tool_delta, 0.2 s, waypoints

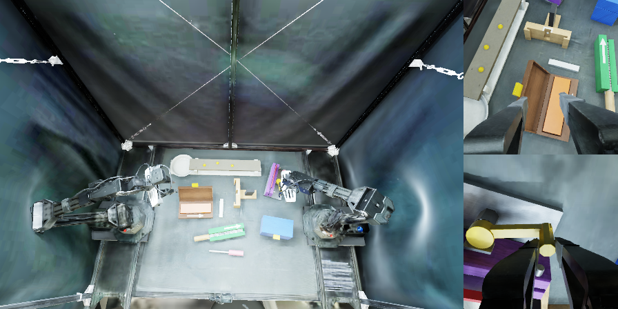R 274 1166 363, -1 100 1, 3 1 -100, 14. L -220 938 316, 72 65 25, 32 1 -95, 30. Camera 1239, 1 90 44, 100 -2 0

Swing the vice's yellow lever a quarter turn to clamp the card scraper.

R490502500499501513486 L500500500500500500499
